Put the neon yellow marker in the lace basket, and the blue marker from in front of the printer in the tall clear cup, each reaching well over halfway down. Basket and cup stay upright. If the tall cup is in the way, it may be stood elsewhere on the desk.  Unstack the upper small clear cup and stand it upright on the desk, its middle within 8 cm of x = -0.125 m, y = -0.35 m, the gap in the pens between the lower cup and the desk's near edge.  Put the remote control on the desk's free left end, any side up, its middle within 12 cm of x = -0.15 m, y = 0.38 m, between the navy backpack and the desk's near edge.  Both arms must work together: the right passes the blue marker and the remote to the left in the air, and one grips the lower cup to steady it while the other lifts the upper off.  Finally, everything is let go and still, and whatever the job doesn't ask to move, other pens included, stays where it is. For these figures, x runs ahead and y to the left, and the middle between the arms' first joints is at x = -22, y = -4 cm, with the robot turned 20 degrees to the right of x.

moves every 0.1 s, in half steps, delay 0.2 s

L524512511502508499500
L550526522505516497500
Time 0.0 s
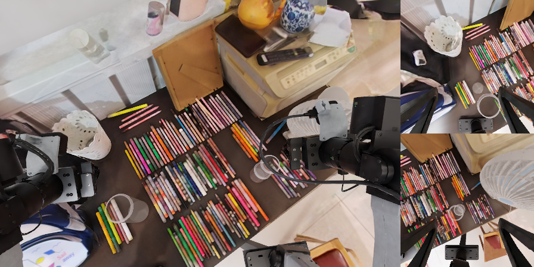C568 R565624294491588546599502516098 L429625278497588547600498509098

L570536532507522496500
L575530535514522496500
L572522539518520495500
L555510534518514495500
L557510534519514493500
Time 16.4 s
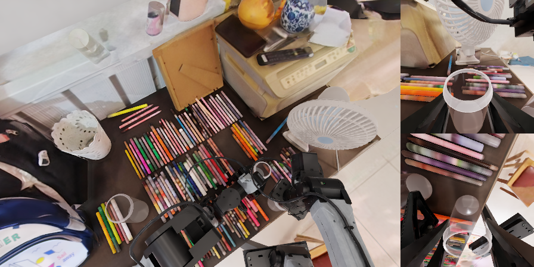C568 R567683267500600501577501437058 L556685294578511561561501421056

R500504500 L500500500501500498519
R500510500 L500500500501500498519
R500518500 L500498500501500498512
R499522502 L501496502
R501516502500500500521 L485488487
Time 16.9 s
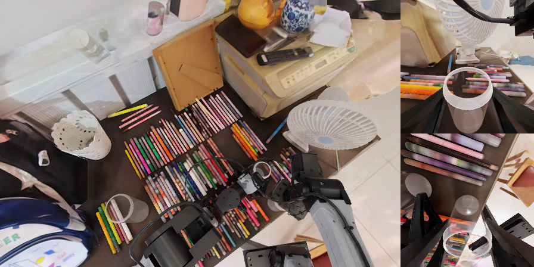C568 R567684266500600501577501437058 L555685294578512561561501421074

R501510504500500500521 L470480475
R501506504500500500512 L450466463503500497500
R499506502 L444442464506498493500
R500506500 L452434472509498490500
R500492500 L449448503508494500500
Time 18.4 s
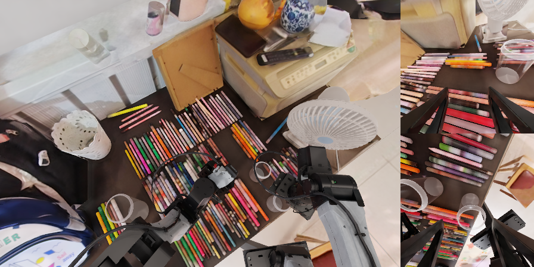C568 R567670271502600507579502438077 L523683303557540572571521432062

R496486551507498481494 L448498560493488531495
R497486562514500479494 L444492561493488533494
R499486570519500476494 L440490560490490535494
R497486572519500478494 L438488558491490533500
R498488574521500477494 L433488556491490533494
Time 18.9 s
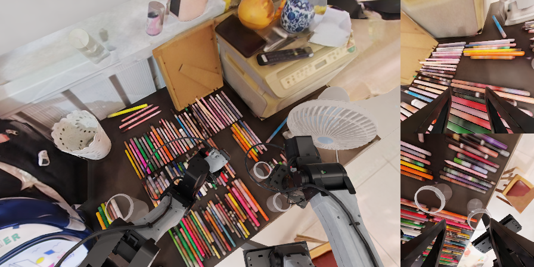C568 R564668279513599511582496442067 L511684314541555573570531436052

R498488576521502477494 L429490553489492532495
R496488576523500477494 L430490551489492532500
R496490576523500477494 L425490552489494532494
R496492574523500477494 L424494549487494534495
R494492575523500477494 L420502548485494533495
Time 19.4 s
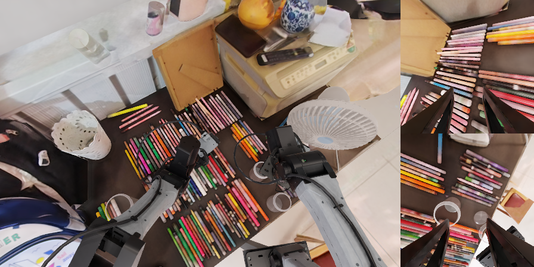C568 R562668289524595520583490445056 L497681323525566571567541438044

R498492560519502483494 L443510534485496525500
R497496557519502483494 L440520529483498524495
R496498559520502481494 L434524529482500526494
R493504564520500479494 L420516542482498528495
R495502557517500482500 L436510536487498523500
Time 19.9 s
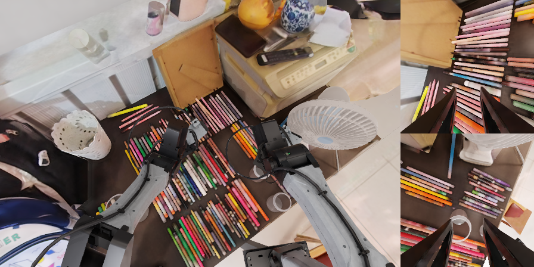C568 R561669297533590527583487445047 L486681329513573567562546437036

R497502557519500483494 L437510532488498522495
R496506559520500481494 L434514529485500523495
R493512564520498479500 L421514538485500525500
R495512555517500482500 L433512533488498520500
R499514556517500482500 L432510529488500520500
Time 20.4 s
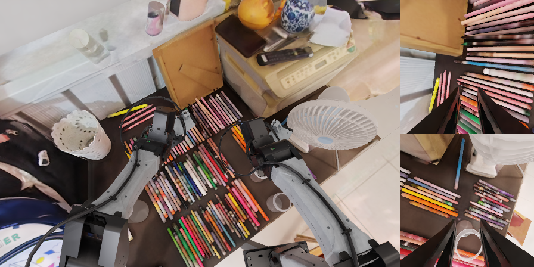C568 R559672305541584535583482447039 L472680336501579561556551434030

R502516559520500481500 L432512527486502519500
R503524565519498476500 L422510534486504519500
R502520552516498480500 L432510529489502516500
R508522552516500481500 L428512526489502516500
R514522554517500482500 L430514526489504518500
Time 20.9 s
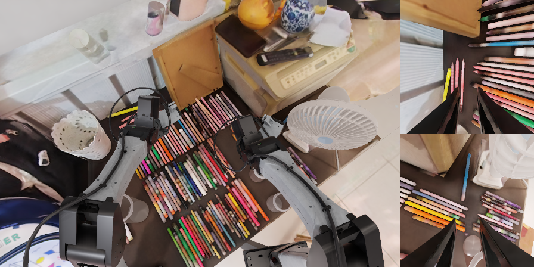C568 R559677314549576542581479446038 L456680341490582556550553431030

R519528559518502480500 L420514534491504518500
R516526548515502483500 L432512527492502514500
R523526544516504486500 L429514524492502514500
R530526542518506486500 L428514526492504514500
R536534543518508486500 L418516533493504517500
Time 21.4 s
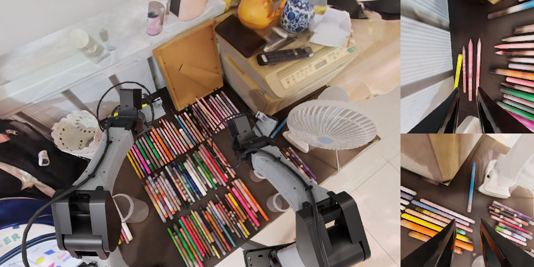C568 R560682322553569548580477445038 L443680345483583553543555428030

R527528537513508489500 L432516527494502513500
R523522529513506491500 L433522523492504512500
R519516522512506493500 L442526521492506512500
R520518518512506493500 L444526524493504510500
R519522514508506494500 L444526522493502509500
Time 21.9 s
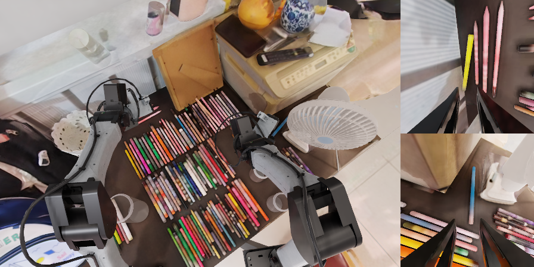C568 R564687326557565551578478441038 L431681348478583551537556426030

R516518511506506493500 L455522519494502507500
R514514510506506493500 L467522516496502505500
R512510508506506493500 L473524513496502505500
R513512506504506495500 L477526514
R513512504504504495500 L477528516497500503500
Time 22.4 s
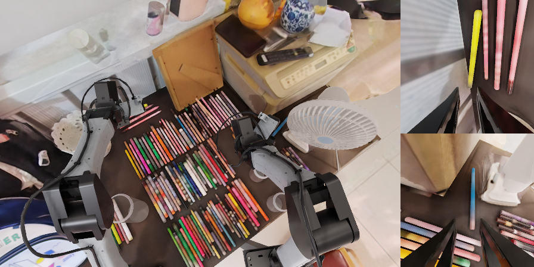C568 R565689327558563552577479439038 L423684349474583549532555423030

R513512504504504495500 L475524516
R513514504504504495500 L474520518
R513512506504506495500 L474518518499498502500
R511512505502504494500 L478516519
R512510503502504494500 L485514517
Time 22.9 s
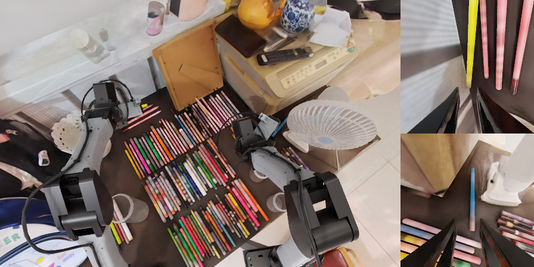C568 R566690327558562552576480439038 L420687350473584547531554422030

R512508503502504494500 L490514512
R510508503502504494500 L490514512
R510508503502504494500 L490514512
R510508503501504496500 L490514512
R510508503501504496500 L490514512
R510508503501504496500 L490514512
R510508503501504496500 L492512508
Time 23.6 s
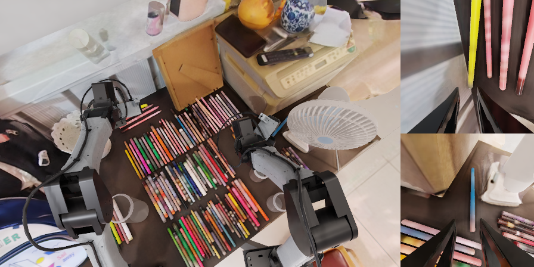C568 R566690327559562552576480438038 L419687351472584547530554422030

R510508503501504496500 L495506505
R508508502 L498498506
R505504504 L500496506
R503500503 L501496504
hold
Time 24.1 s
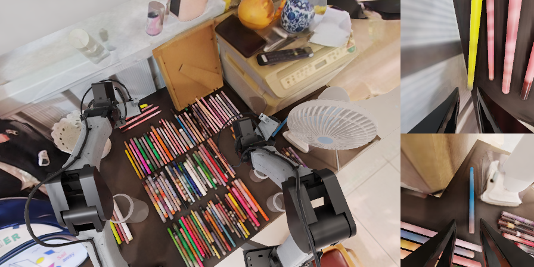C568 R567691327560561551575478438038 L418689351472584547531554422030

hold
hold
R504504499498502501500 L499510504500502500500
R508510494495504503500 L496518505498506499500
R511516491492508508500 L493528509498508499495
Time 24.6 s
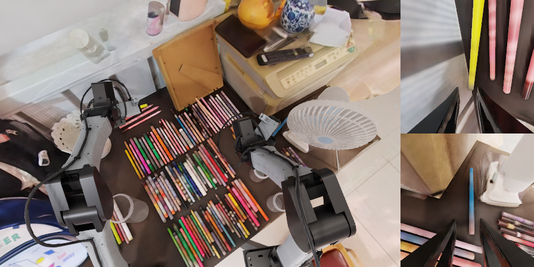C568 R567691327561561551575479437038 L418689351472584547531554422030

R511520491489508509500 L491532510498508499495
R506518493490506512500 L495522511500508500500
R501520498492504512495 L501514513502508499500
R496520501495502511495 L502508515502508499500
R493520502495500511495 L502508515505506497500
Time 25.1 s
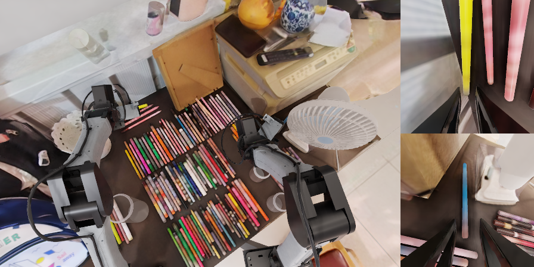C568 R571694326562564545571477434036 L416695351472585544529551419026

R495520505495500509494 L501512513503504497500
R493518509497498510495 L501516511
R493518510498498508500 L501516511
R492516508498498508500 L504512509
R490516506496496507500 L505512505
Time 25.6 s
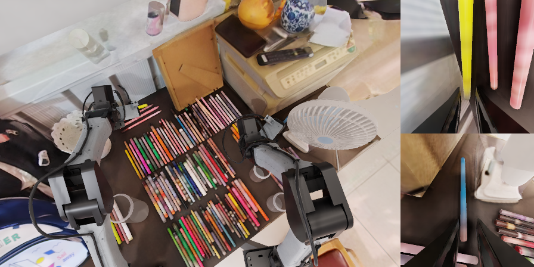C568 R572696326562565544571478433029 L415696353472585546528553420026

R491516502495496509500 L505512505
R491516502495496509500 L505512505
R489516501493496509500 L505512505
R490516499494496507500 L505512505
R490516499494496507500 L505512505
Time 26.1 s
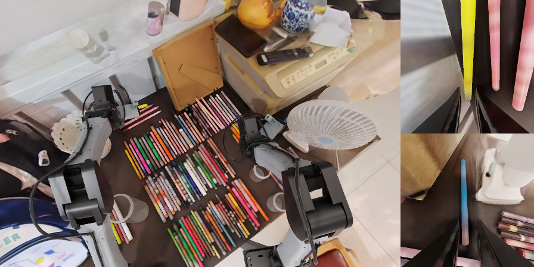C568 R572696327562564545570479432029 L415696353472585546528553420026

R490516499494496507500 L505512505
R488516499494496507500 L505512505
R490516499494496507500 L503512505
R490516499494496507500 L505512505
R490516499494496507500 L503512505
R490516499494496507500 L503512505
R490516499494496507500 L503512503
R490516497494496507500 L503512505
R491514495494496507500 L505512505
R493514494495496505500 L503512505
R493514494495496505500 L503512503
R493514494495498505495 L503512505501502498495
R493514494495498505495 L503512503501502498495
R493514494493498504490 L503512503501502498490
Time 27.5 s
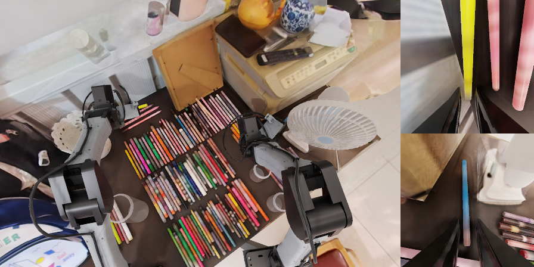C568 R571696328561565545571480432025 L415696353473585546528553420022

R496512491493498502490 L504510499501502498490
R497512489493498502490 L503508497499502498491
R499512487492498500492 L503506497498502499493
R502512486492500500494 L504506495498502499495
R502510484492500498495 L502506494498500499495
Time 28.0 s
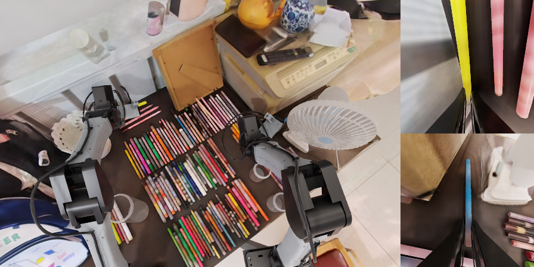C568 R570697329559566546572482433010 L415697354474584547527553420010

R502510484492500498495 L504506495498500499495
R502510486492500498495 L502506494498500499495
R502510484492500498505 L504506495498502499505
R502500486493498494500 L505498495
R504490487492498492500 L507490496
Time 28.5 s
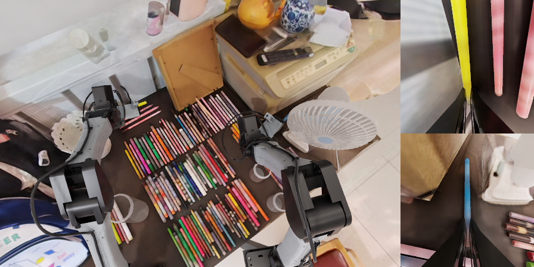C568 R570697329559566546572482433008 L415697354474584547528553420010

R504476487494496486500 L511478499
R506460487493496479500 L513466497
R508460488495496482500 L513468499
R507462491498498485500 L513472499
R506462493501500488500 L510476501
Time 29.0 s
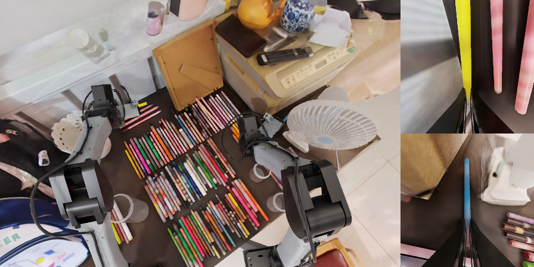C568 R571697328561566545573476435008 L415696354474585546528552419010

R505462495503500490500 L508478500
R505462497505500491500 L508478500
R504462499505500491500 L510478501
R502462499507502491500 L510478501
R503464497506502493500 L508478500
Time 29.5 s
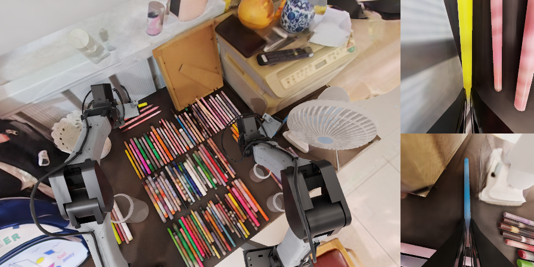C568 R571697327561565544573474436008 L415696354474585545528552419010

R503464497506502493500 L506478500
R502464499506502493500 L506480500
R502464499506502493500 L506478502
R502464499506502493500 L504478501
R504464499506502493500 L504478501
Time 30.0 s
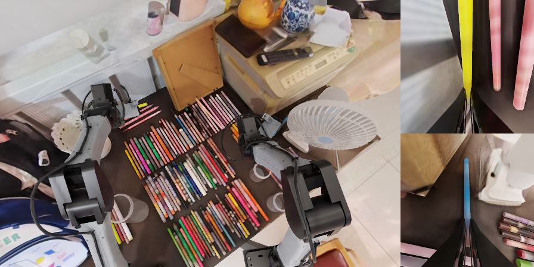C568 R571697327562565544573474436008 L416696353474585545528551419010

R502464499506502493500 L504478501
R504464501506502493500 L504478501
R503466503508502494500 L504478501
R503466505508502494500 L504478501
R503466505509502496500 L503478503
R501466504509502496500 L501480502
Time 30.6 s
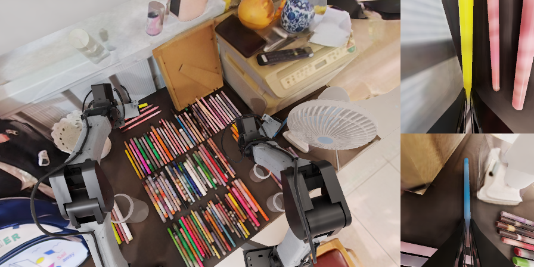C568 R571696326562565543572472437009 L416696353474586545528551418010

R500464506509500496500 L499480502
R500464506509500496500 L497482503
R502464507509502496500 L497484503
R500466506509502496500 L497486503
R500466506509502496500 L497484503
R502464507509502496500 L497484503
R500464506509500496500 L497484503
R500464506509500496500 L497484503
R502466507509502496500 L497484503
R500466508509502496500 L497486503
R500466506509500496500 L497490503
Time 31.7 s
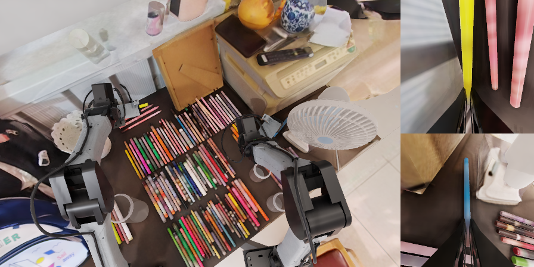C568 R571696326563565542572472437009 L416694353474585545527551419010

R500464508509500496500 L498496501
R500466508511500497500
R500466508511502497500
R500466508511502497500
R502466509511502497500
R502466509511500497500
R500466508509500496500
R500466508511502497500
R500466508511502497500
R500466508511502497500
R500466508511500497500
R500464508511500497500
R502466509511502497500
R500466508511502497500
R500464508511500497500
R502450509511500491500 L504490501
R502436509513498485500 L509478505
R494414500511496482500 L513460506
R488396492509496482500 L519444507
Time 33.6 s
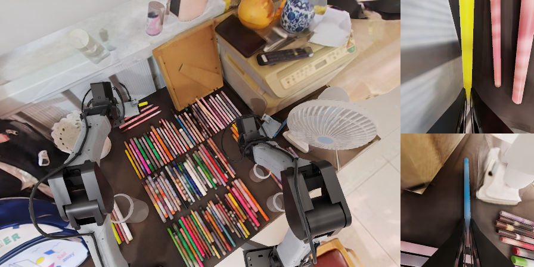C568 R571695326563565543573470438009 L417692354474585546527552419010

R476392475502498492500 L520442501499498504500
R469398460496500501500 L518446495498496506500
R473416455495502505500 L513460489496496507500
R466434443491502510500 L511464484495496509500
R458446434487500515500 L509466484495496511500
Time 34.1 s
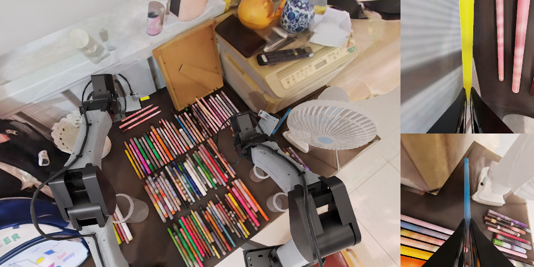C568 R564680321562565544575468442009 L421682355472583548524554420010

R449446430486496521500 L511462482495494511500
R464454449491498516500 L508470486495496509500
R465452447494494515500 L508462486495496511500
R462454442496488515500 L507454483496496513500
R451450430495482517500 L508446479495494517500
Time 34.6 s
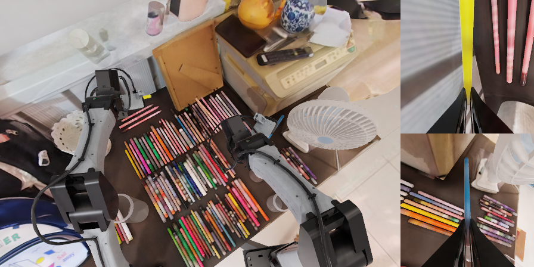C568 R556674311554574540580471448009 L423676354467582546521554419010

R465456447498486514500 L507456481496496513500
R467472447497480512500 L502442478495496517500
R465486447497472510500 L496432470492496521500
R468488452498472508500 L493440471492498521500
R463478467506466508500 L485430463492498523500
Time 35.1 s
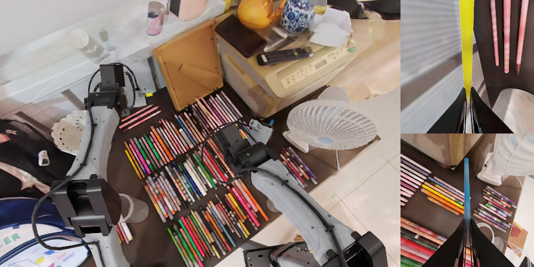C568 R548669302542579544588476458009 L426667352460579546517556419010

R466474482510464507500 L485428458489500526500
R470480488511468505500 L484440462487500523500
R466474495515464506500 L478436459485498525500
R465470501519462507500 L472436451482498528500
R468472504519466507500 L474448453482498526500
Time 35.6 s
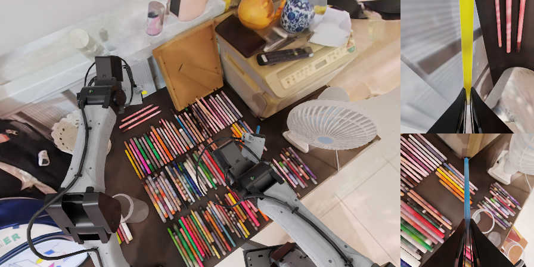C568 R542667296528580553596480479009 L423651346449574544509556417010

R465468505521464508500 L469446446480498528500
R463466506523460508500 L467442441479496530500
R467470505521464508500 L469450448480496526500
R465464505525462509500 L466446443480496528500
R461462506526460509500 L461444439477494531500
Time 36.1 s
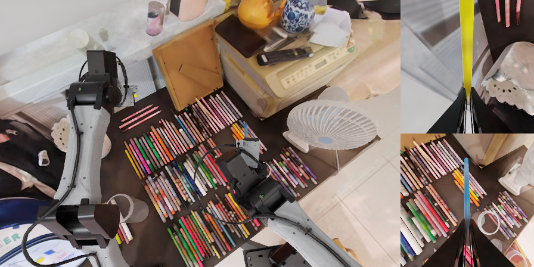C568 R537664295513577563599484499009 L419640339439569538502550414010

R465466505525466509500 L465454447480494528500
R462460504526462509500 L462448444477494529500
R460458503530458510500 L459446439476494533500
R464462502526464509500 L464456449478494527500
R463456500528462510500 L460452443477492529500
